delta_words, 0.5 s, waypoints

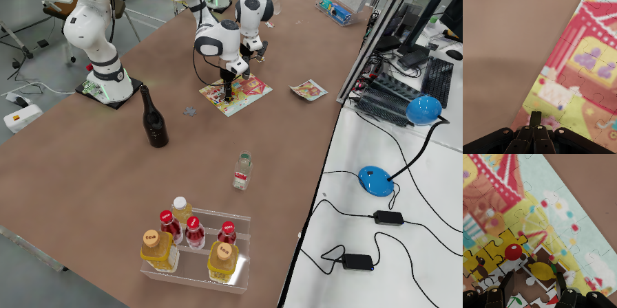R 29 847 937, 1 100 2, 8 2 -100, 56. L 124 858 1145, 0 100 2, -31 2 -95, 0. Camera 873, 5 82 56, 100 -6 0

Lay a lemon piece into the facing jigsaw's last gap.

R right 8 up 7 near 12 cw 42 tipleft 1 open 23 L left 1 down 13 away 3 tipaway 0 open 1
